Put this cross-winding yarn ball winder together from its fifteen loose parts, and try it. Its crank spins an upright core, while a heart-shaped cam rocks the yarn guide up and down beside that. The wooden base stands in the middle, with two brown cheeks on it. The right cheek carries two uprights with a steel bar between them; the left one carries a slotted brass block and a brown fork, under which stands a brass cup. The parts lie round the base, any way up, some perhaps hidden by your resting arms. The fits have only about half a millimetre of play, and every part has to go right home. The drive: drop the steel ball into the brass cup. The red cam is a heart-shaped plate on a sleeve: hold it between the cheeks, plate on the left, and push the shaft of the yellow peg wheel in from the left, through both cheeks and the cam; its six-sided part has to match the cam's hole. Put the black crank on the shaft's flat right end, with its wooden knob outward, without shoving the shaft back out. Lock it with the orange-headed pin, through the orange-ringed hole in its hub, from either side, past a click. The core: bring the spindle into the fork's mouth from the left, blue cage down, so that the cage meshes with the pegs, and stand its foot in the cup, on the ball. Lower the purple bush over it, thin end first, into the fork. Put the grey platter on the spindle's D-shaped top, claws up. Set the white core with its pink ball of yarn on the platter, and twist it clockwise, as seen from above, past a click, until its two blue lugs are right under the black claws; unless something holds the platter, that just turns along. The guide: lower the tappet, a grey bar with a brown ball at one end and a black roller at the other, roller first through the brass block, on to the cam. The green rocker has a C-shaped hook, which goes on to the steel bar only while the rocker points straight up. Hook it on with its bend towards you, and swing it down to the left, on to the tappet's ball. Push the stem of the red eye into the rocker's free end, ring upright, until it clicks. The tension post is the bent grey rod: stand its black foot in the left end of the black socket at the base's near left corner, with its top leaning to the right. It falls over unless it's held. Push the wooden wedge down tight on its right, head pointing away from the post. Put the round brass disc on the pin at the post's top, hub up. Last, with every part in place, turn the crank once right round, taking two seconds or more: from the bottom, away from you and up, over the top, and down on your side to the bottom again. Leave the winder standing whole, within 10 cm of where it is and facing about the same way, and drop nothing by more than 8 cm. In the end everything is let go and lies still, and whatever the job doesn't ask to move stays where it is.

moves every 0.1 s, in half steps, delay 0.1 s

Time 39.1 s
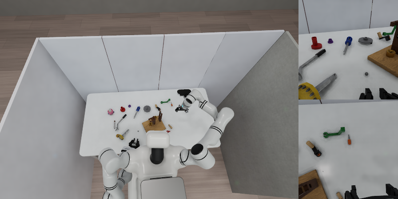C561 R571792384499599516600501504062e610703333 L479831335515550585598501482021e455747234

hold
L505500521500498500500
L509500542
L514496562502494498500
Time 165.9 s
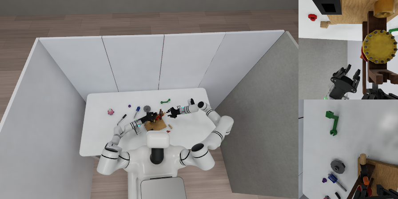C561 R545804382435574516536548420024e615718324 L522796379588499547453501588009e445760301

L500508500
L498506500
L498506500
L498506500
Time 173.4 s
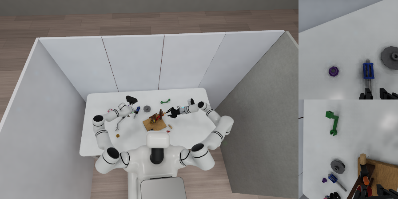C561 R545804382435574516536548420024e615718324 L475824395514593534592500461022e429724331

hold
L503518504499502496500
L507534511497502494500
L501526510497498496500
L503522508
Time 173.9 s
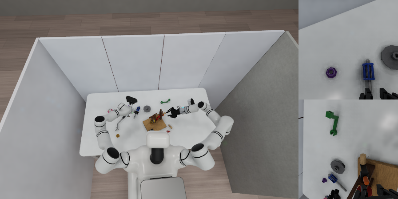C561 R545804382435574516536548420024e615718324 L476828396517593533591498460022e431727331

L505524511
L507524509
L505514507
L503512506
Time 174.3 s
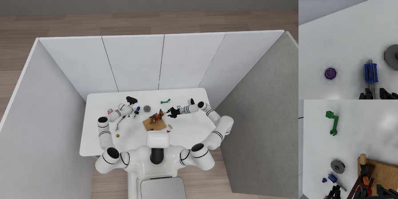C561 R545804382435574516536548420024e615718324 L477832398517593532592497460022e435730331

L503512506
L503510504
L505510505
L505510507
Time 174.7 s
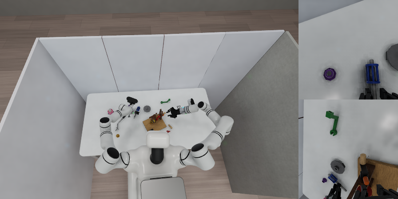C561 R545804382435574516536548420024e615718324 L477835398517593532592497460022e438732331

L505512507
L503508506
L502502502
hold
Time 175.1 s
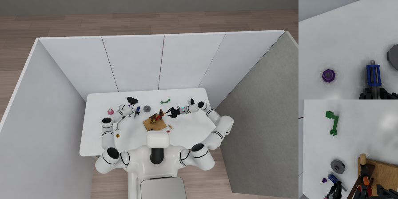C561 R545804382435574516536548420024e615718324 L477837399517593532592497460022e440733331

L502498502500500500478
L500500502500498500478
L500500502500500500490
L500500500500500500492
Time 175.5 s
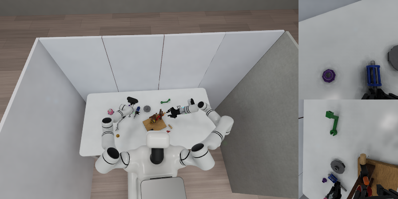C561 R545804382435574516536548420024e615718324 L478837399517593532592497460009e440733331

L500500500500498500492
L500500500500500500492
hold
hold
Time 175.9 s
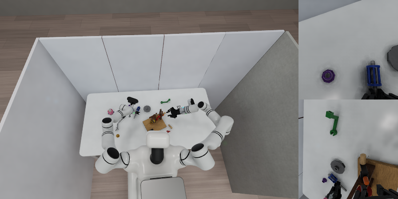C561 R545804382435574516536548420024e615718324 L478837399517593532592497461009e440733331

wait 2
L500488500
L500478500
L500460500
L500446500
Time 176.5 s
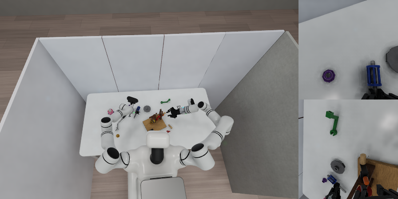C561 R545804382435574516536548420024e615718324 L478833399517593532592496462009e438730332

L504444497493494493492
L507450493488486486492
L507460491484478482492
L510468487481476479492
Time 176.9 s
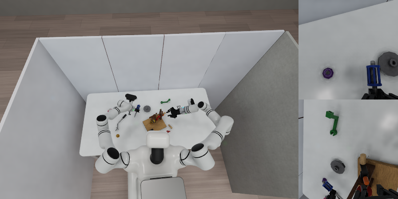C561 R545804382435574516536548420024e615718324 L479824397522594527594487469009e434726333

L510472485481476477492
L508472487481474479492
L506476485479474479492
L508476487481474479492
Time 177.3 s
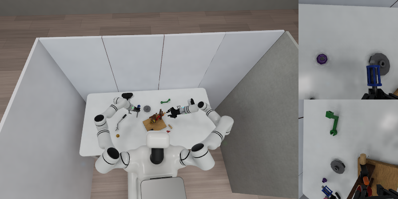C561 R545804382435574516536548420024e615718324 L483817394535592517594466493009e432725332

L508480487481474479492
L508484485481476479492
L508490485479474477492
L510494483479474477492
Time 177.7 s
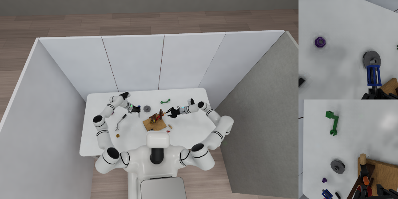C561 R545804382435574516536548420024e615718324 L485813391545588512588454513009e431725332

L511500481479474479492
L513502480479474479492
L513504482479476477492
L513504482479476477492
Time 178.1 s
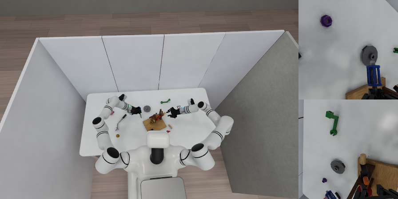C561 R545804382435574516536548420024e615718324 L488812388557582509575444536009e430728330

L513504482479474477492
L513504482479474477492
L513504482479474479492
L513504482479474479492
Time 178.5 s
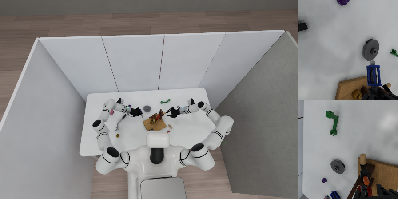C561 R545804382435574516536548420024e615718324 L490813385569571509553441560009e429733326

L515502480479476477492
L515502480479476477492
L513504482479474477492
L515502482481474477492
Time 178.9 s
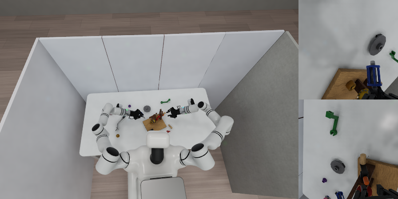C561 R545804382435574516536548420024e615718324 L493813382577562512534443575009e428738322

L515502482481476477492
L515502482481476477492
L515502482479474477492
L515502482479474477492
